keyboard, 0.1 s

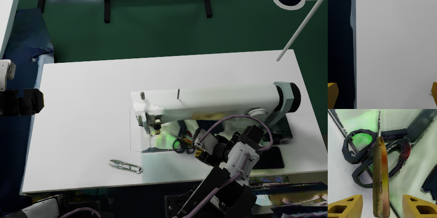R 132 841 228, -50 78 38, 48 -11 87, 38. L -382 576 279, -3 88 48, 100 0 5, 94. Camera 885, 0 91 41, 100 0 0

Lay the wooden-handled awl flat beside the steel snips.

R> f3 w1 k1 j1
